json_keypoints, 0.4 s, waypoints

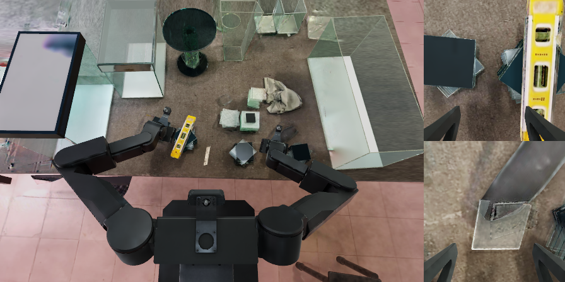R 383 -318 50, 31 -19 -93, -29 -95 10, 75. L 428 188 147, 29 -10 -95, -34 -94 -1, 64. Camera 30 -9 1179, 33 -1 -94, -1 -100 1
{"right": {"points": [346.6, -295.8, 162.1, 396.9, -272.6, 45.4, 369.7, -363.6, 54.6]}, "left": {"points": [393.6, 199.3, 260.8, 413.6, 147.9, 146.2, 442.7, 227.1, 146.8]}}

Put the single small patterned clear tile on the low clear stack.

{"right": {"points": [332.5, -314.2, 159.6, 387.3, -276.8, 48.4, 358.9, -369.8, 45.7]}, "left": {"points": [394.2, 198.8, 261.4, 412.8, 147.3, 146.5, 442.2, 227.0, 147.0]}}
